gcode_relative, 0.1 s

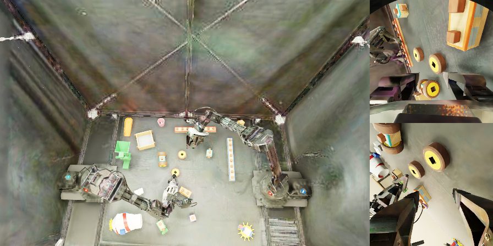R 202 -27 74, -63 43 -65, 28 -65 -71, 44. L 25 63 56, 83 -17 -53, -48 28 -83, 44. Camera -219 11 1244, 44 0 -90, 3 -100 2

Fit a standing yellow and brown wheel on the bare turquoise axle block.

T1 G91 G1 X-1.8 Y-6.4 Z3.1 A-3.7 B-1.1 C-1.0 S50.1
T2 G91 G1 X0.0 Y0.0 Z0.0 A0.0 B0.0 C0.0 S44.7
